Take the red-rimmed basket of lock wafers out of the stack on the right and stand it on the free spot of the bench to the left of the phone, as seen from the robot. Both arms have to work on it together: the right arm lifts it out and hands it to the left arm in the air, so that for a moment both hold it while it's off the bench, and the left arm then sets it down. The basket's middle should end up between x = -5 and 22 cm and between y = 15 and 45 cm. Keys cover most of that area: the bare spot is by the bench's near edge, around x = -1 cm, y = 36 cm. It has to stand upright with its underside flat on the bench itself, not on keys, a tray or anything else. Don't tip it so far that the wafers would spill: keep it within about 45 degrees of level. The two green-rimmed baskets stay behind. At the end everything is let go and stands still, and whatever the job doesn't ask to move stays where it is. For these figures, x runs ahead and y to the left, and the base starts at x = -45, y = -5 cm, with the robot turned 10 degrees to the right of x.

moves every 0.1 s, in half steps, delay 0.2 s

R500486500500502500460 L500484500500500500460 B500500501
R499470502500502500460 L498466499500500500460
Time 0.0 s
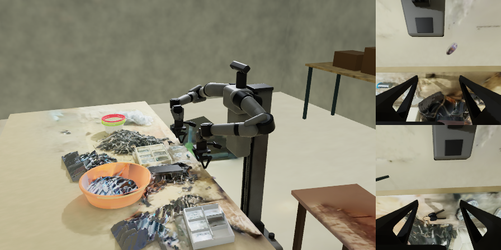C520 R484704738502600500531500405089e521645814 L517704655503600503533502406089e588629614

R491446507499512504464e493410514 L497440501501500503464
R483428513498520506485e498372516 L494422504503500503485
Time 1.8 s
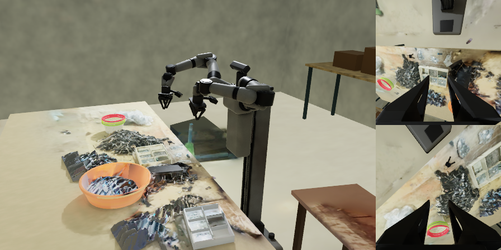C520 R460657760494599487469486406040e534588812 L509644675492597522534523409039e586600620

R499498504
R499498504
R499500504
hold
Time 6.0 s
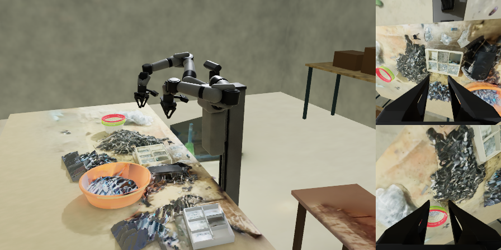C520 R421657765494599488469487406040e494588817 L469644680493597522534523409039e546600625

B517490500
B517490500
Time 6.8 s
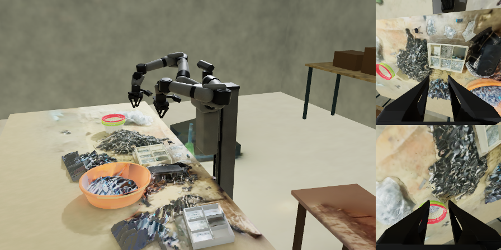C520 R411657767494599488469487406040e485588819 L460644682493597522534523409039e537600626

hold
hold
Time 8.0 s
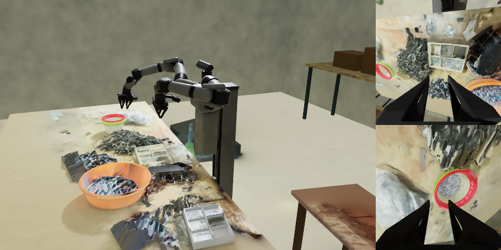C520 R386670798483597485429477434040e478598821 L459644682493597522534523409039e536600626

R498502493
R496498492
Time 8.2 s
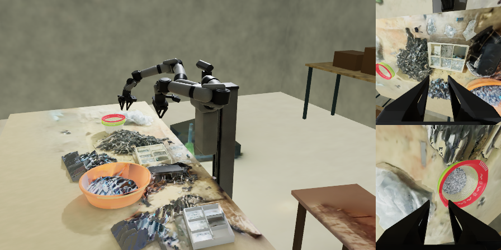C520 R386673801483597485426478437040e477599821 L459644682493597522534523409039e536600626

R498500493
R498502493
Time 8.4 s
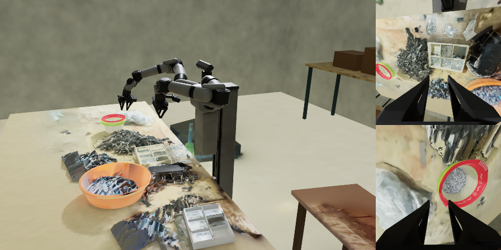C520 R386673801483597485426477437040e477599821 L459644682493597522534523409039e536600626

R500502494
R499502496
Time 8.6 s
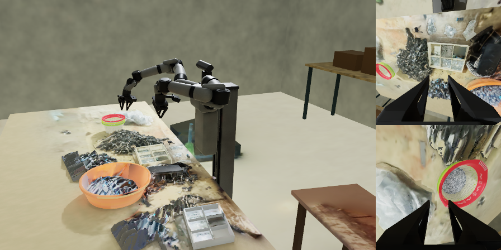C520 R386673801483597485426477437040e477600821 L459644682493597522534523409039e536600626

hold
hold
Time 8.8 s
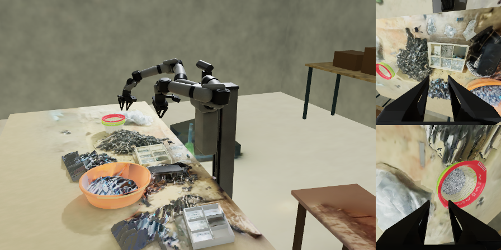C520 R386673800482597484426476437040e477600821 L459644682493597522534523409039e536600626

hold
hold
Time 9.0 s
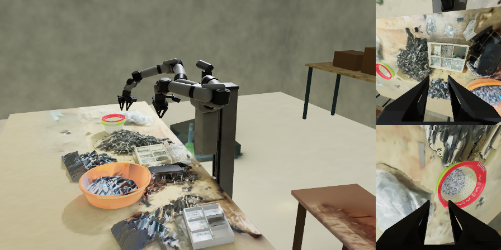C520 R385673800482597484426476437040e477600821 L459644682493597522534523409039e536600626

R500502500
R498506499
R499510497
R499514497
R499512497
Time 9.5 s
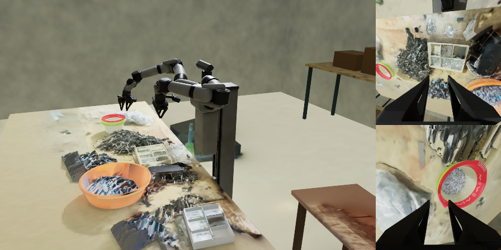C520 R385674800482597484426476437040e477600821 L459644682493597522534523409039e536600626

R499514496
R497512497
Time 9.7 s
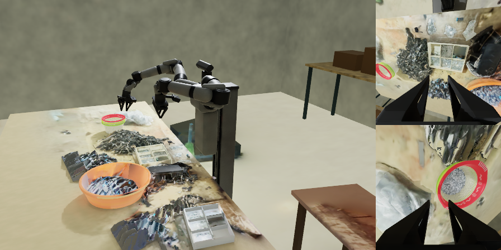C520 R385674800482597484426476437040e477601821 L459644682493597522534523409039e536600626

R498512495
R498512495
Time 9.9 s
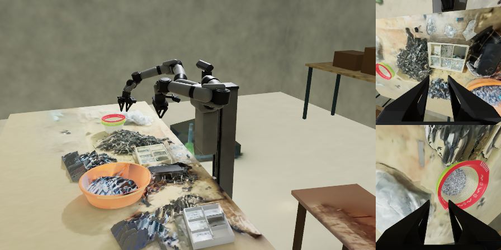C520 R385675800482597484426476437040e477601821 L459644682493597522534523409039e536600626

R499514497
R499514497
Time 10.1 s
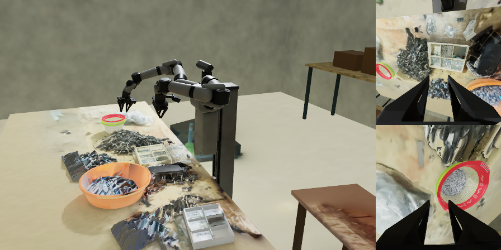C520 R385676800482597484426476437040e476602822 L459644682493597522534523409039e536600626

R497512497
R498512495
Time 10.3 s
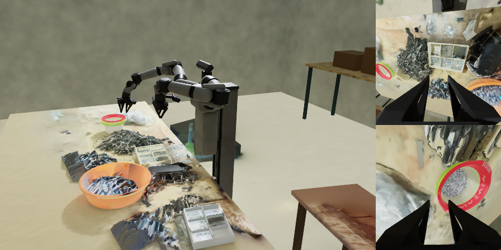C520 R385677800482597484426476437040e476603822 L459644682493597522534523409039e536600626

R497512497
R499514497
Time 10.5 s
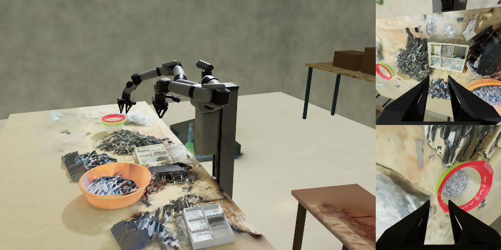C520 R384678799482597484426476437040e476603822 L459644682493597522534523409039e536600626

R499512497
R499512497
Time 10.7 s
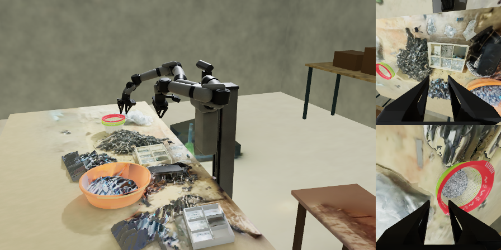C520 R384679799482597484426476437040e476604822 L459644682493597522534523409039e536600626

R497512497
R497510497
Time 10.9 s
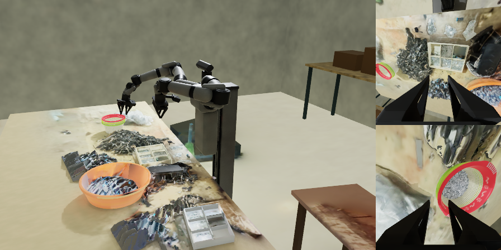C520 R384680799482597484426477437040e475605822 L459644682493597522534523409039e536600626

R498510495
R498510499
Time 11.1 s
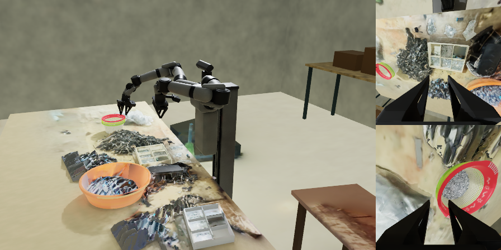C520 R384681799482597484426476437040e475606822 L459644682493597522534523409039e536600626

R498512499
R499512497
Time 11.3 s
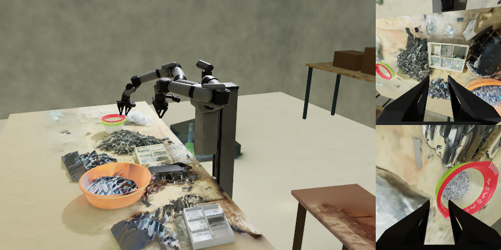C520 R384682798482597484426476437040e475606822 L459644682493597522534523409039e536600626

R498508499
R498504499
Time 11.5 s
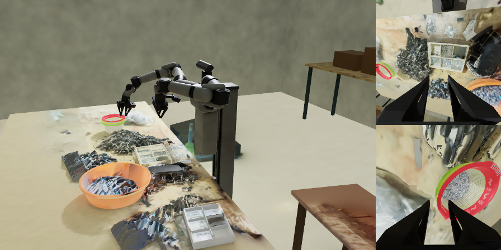C520 R384683798482597484426476437040e475607822 L459644682493597522534523409039e536600626

hold
hold
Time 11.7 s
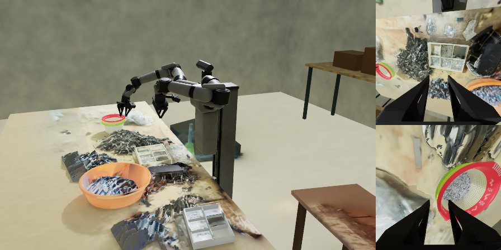C520 R384683798482597484426476437040e475607822 L459644682493597522534523409039e536600626

hold
hold
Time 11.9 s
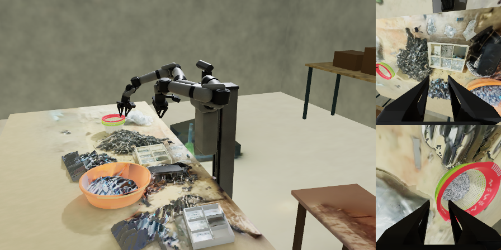C520 R383683798482597484426476437040e475607822 L459644682493597522534523409039e536600626

R500502500500500500461
R500502500500500500461
R499500502500500500475
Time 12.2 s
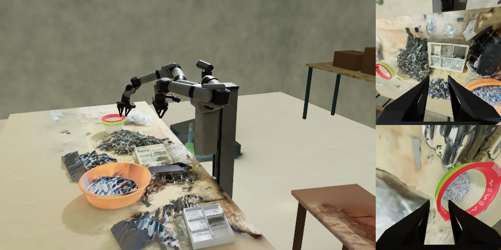C520 R384683798482597484426476437033e475608822 L459644682493597522534523409039e536600626

R500500500500500500493
R501500498500498500493
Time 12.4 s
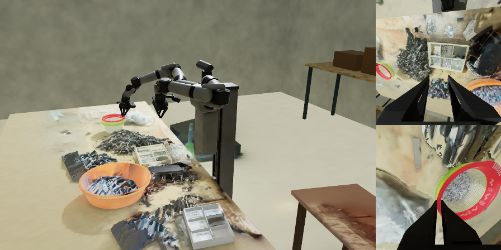C520 R383684798482597484426476437008e474608822 L459644682493597522534523409039e536600626

R500500500500500500493
R500488500
R500474500
R499450502
R499428502
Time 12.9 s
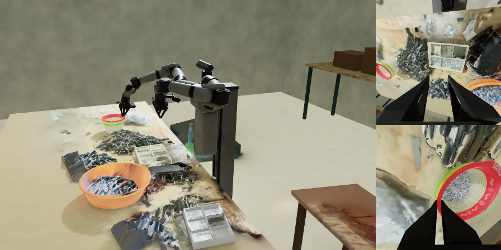C520 R383683798482597484426476437008e475607822 L459644682493597522534523409039e536600626

R496404501
R495396502
